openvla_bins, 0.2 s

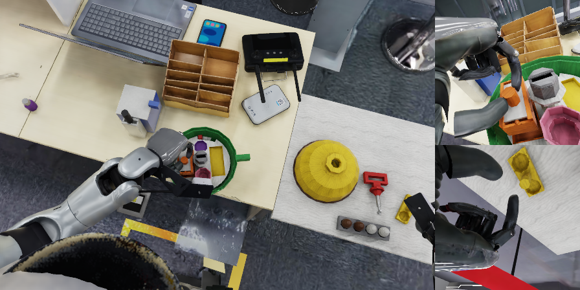R 536 183 903, -22 14 97, 56 -80 24, 27, tips 66 129 79, 21 156 113, 8 114 53, -11 115 52, -33 111 53. L -87 40 908, 20 28 94, -65 76 -9, 16, tips 43 -116 88, 16 -135 113, -6 -101 57, -21 -103 55, -45 -99 55. Camera 1002, 0 -29 -96

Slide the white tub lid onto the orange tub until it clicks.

128 128 128 128 128 128 75 128 128 128 128 128 128 128 128 128 128 128 128 128 128 128 129 129 131 127 127 127 0 128 128 128 128 128 128 128 128 128 128 128 128 128 128 128
